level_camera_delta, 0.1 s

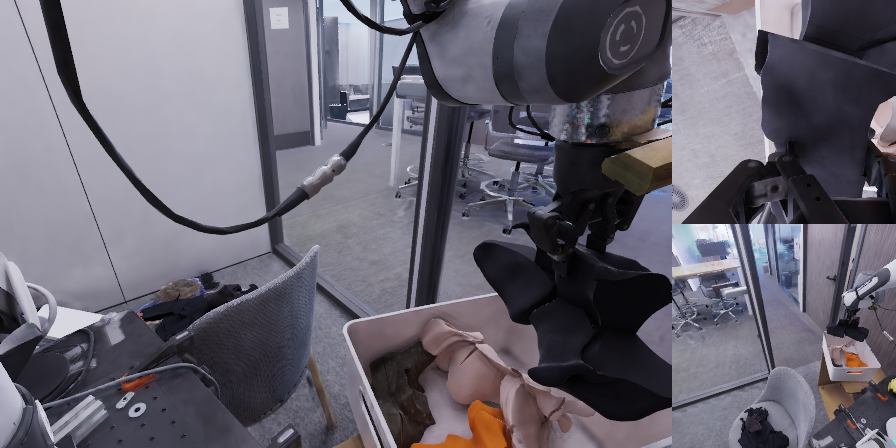R 306 229 367, 19 98 6, -96 20 -22, 46. Camera 545, -1 42 91, 100 3 0

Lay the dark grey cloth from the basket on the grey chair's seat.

R476442512496515519461
